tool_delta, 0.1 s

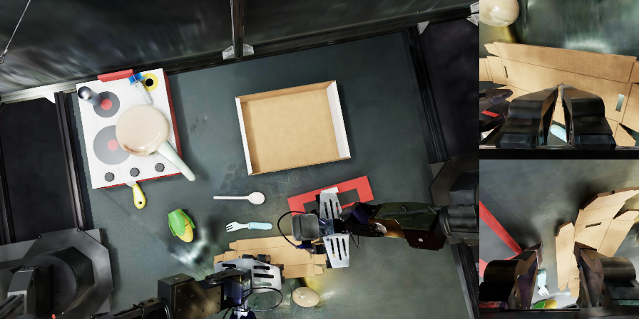R 148 749 -120, -47 84 -26, 7 -26 -96, 33. L 63 751 -174, 50 86 4, -86 50 -8, 0. Camera 767, 0 100 7, 100 0 0

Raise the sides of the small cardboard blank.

R503509500499501500501 L499529508491499500500
